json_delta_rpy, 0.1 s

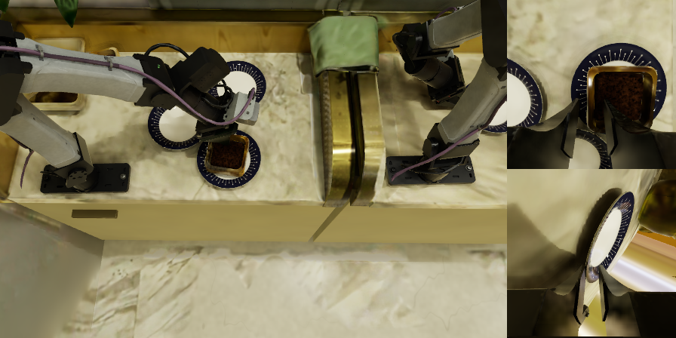R 174 -514 23, -3 -82 -57, -2 -56 82, 18. L 85 67 54, -13 -62 -78, -98 19 1, 34. Camera -287 16 830, 35 -1 -94, -2 -100 0

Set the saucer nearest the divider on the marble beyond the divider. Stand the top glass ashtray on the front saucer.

{"right": {"position": {"x": -0.5, "y": -0.3, "z": -0.9}, "rotation": {"roll": -0.2, "pitch": 0.3, "yaw": 0.0}, "grip": 0.26}, "left": {"grip": 0.40}}
